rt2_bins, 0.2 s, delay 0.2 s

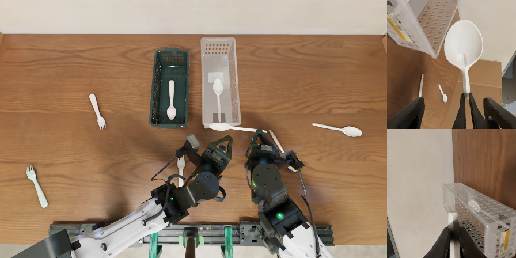R 294 -196 161, 94 -11 -32, -32 4 -95, 10. L 263 -98 161, 76 -56 -32, 28 -16 95, 56. Camera 147 -6 750, 27 0 -96, 0 -100 0

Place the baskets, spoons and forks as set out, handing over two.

0 130 128 129 127 129 128 255 128 127 133 126 126 127 98
